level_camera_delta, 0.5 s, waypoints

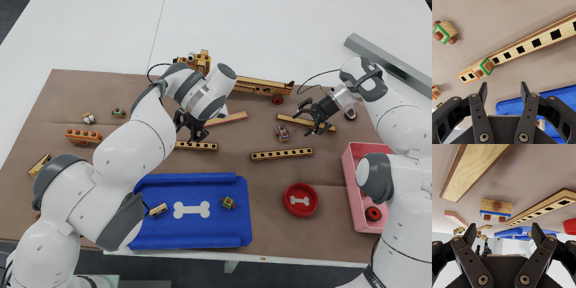R 352 911 626, -71 65 -27, 42 8 -90, 87. L -106 873 550, -44 89 -9, 75 31 -58, 55. Camera 975, 2 86 51, 100 -2 0

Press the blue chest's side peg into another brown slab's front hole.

R494487507486523516501 L466498544509471482501
